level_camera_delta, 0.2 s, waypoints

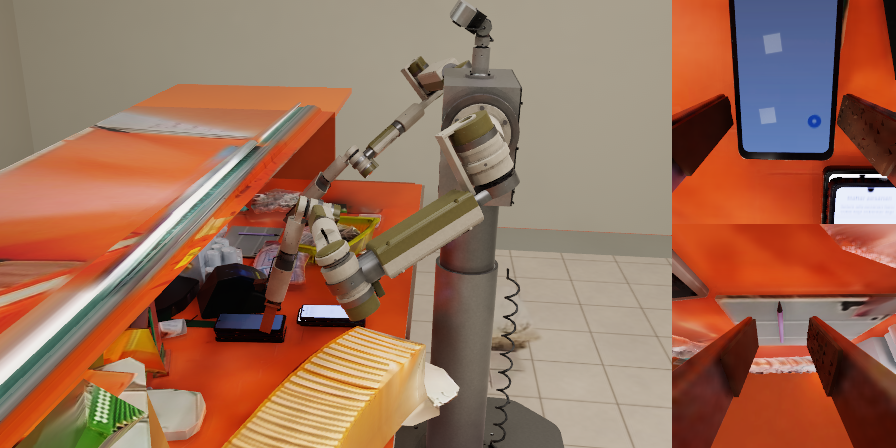R -150 805 2269, -66 75 9, -12 0 -99, 39. L -164 835 1623, -28 96 1, 5 0 100, 84. Camera 884, 0 34 94, 100 0 0

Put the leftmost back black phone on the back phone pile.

R500500500501500499499 L502484500501500500500
